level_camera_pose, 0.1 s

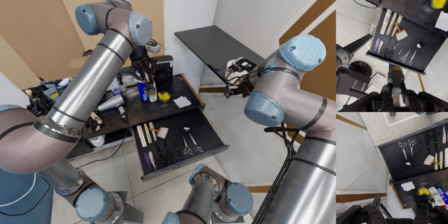R 279 425 430, 1 87 49, -100 1 0, 64. L -83 418 498, 29 90 -32, 74 0 67, 21. Camera 921, 0 78 63, 100 0 0
R570606357501587549400501500064 L479604375529590468574500567021

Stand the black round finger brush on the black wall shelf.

R566606360499586551400501495064 L479604375529590468574500567000
